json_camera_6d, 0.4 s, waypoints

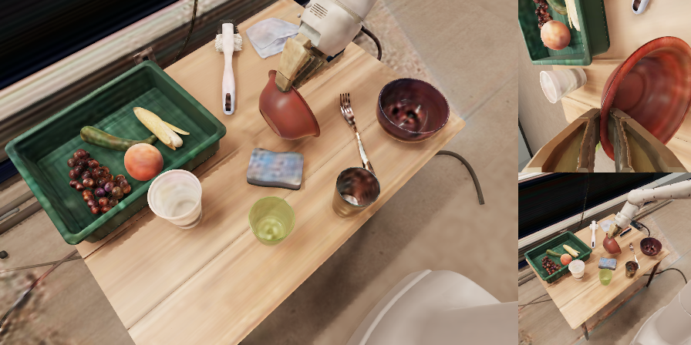R 44 -154 598, -53 74 42, 62 0 78, 13. Camera 618, -1 -45 -89
{"arm": {"position": [0.044, -0.154, 0.598], "rotation": [-0.579, -0.675, 0.457, 0.620, 0.000, 0.785], "gripper": 0.013}}

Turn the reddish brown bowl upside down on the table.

{"arm": {"position": [0.053, -0.181, 0.604], "rotation": [-0.627, -0.657, 0.418, 0.342, 0.249, 0.906], "gripper": 0.000}}
